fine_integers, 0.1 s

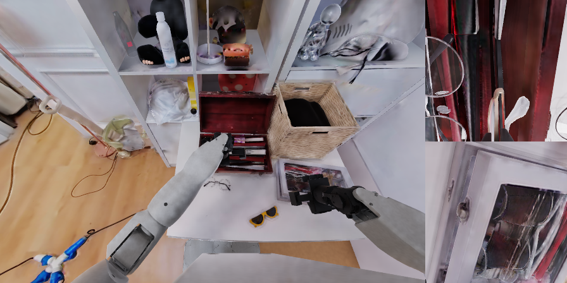R 325 -302 177, 34 -2 -94, 93 14 33, 80. L 493 23 112, 13 -1 -99, -99 1 -13, 5. Base. Head 0 58. Camera 160 60 804, 53 0 -85, 0 -100 0
32520,-30181,17688,18765,21487,3023,7989,49253,2285,11194,-21430,21716,-1470,501,0,0,0,0,10051

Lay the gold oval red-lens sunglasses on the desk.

32507,-30176,17679,18775,21491,3022,7946,47899,2328,11869,-21062,21505,-2227,0,-2,3,0,0,10052
